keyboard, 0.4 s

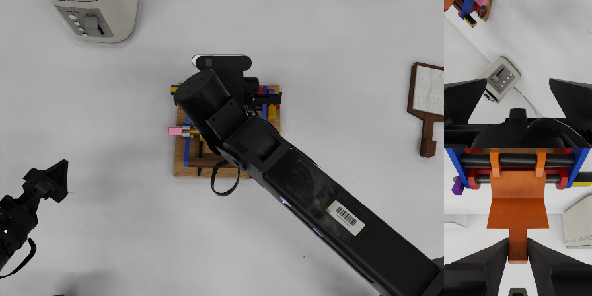R 13 585 273, 2 63 78, -100 0 2, 22. L -282 584 91, 17 62 76, -69 63 -36, 87. Camera 759, 0 97 24, 100 0 0

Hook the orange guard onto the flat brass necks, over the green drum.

R> d1 f1 s29 i13 e1 x4
